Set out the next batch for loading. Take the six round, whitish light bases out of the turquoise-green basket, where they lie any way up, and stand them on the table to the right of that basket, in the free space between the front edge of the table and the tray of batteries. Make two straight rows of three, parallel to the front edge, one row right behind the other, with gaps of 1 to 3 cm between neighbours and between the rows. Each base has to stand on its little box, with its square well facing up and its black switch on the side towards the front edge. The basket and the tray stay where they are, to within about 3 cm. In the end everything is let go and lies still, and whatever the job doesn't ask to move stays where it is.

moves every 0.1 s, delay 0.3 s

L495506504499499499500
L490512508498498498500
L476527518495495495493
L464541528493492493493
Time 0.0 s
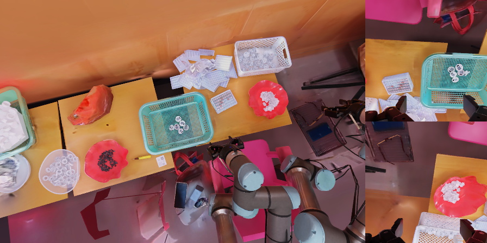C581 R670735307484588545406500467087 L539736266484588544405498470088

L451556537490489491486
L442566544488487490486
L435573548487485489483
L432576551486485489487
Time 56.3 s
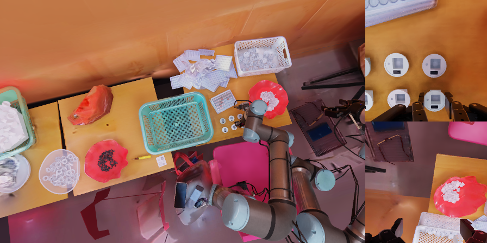C581 R670735307484588545406500467087 L589809292504599485597500525034

L497479500501504500500
L494469499502507499500
L484452498504519498514
L475439496506529498514
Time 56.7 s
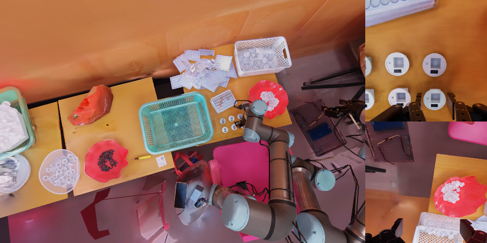C581 R670735307484588545406500467087 L589808291504599485597500525042

L463426493508543498529
L454418491510553498529
L451417490511557499534
L450419489511558499527
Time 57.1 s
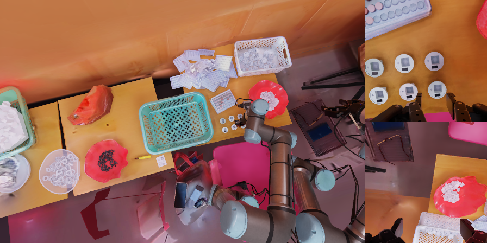C581 R670735307484588545406500467087 L586798291504599487599498512045

L458433491509548500524
L466447492507539501517
L478465495504526501511
L486479497503516501505
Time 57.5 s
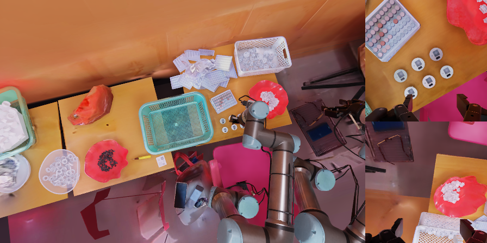C581 R670735307484588545406500467087 L575779289501600495594497467074

L493489498501508500500
L496494499501504500500
L498497500
L499498500
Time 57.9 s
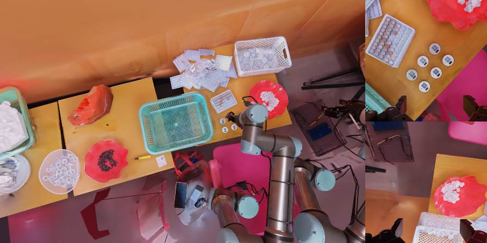C581 R670735307484588545406500467087 L568769288500600499583500444088

hold
hold
hold
hold
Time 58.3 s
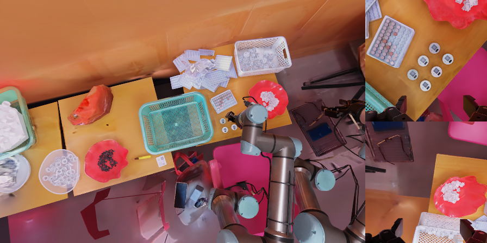C581 R670735307484588545406500467087 L568768287500600499581500442088

hold
hold
hold
hold
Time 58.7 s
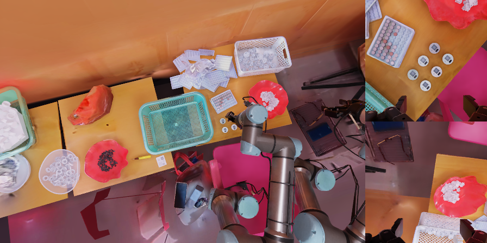C581 R670735307484588545406500467087 L568768287500600500581500442088

hold
hold
hold
hold
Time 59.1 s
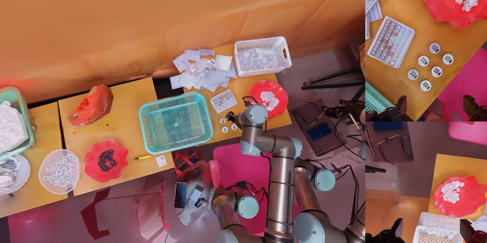C581 R670735307484588545406500467087 L568768288500600500581500442088

done
